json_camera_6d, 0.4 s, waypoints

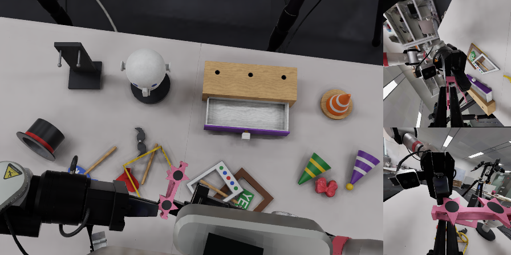R -54 145 748, -93 -36 -1, 36 -93 2, 0. L -74 145 701, 95 17 26, -25 -9 96, 4. Camera 934, 0 -24 -97
{"right": {"position": [-0.054, 0.145, 0.748], "rotation": [0.012, -0.018, -1.000, 0.356, -0.934, 0.021], "gripper": 0.000}, "left": {"position": [-0.074, 0.145, 0.701], "rotation": [-0.192, 0.981, 0.041, -0.251, -0.089, 0.964], "gripper": 0.004}}

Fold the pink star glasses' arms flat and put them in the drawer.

{"right": {"position": [-0.047, 0.135, 0.735], "rotation": [0.013, -0.016, -1.000, 0.358, -0.934, 0.019], "gripper": 0.000}, "left": {"position": [-0.074, 0.145, 0.701], "rotation": [-0.192, 0.981, 0.041, -0.251, -0.089, 0.964], "gripper": 0.000}}
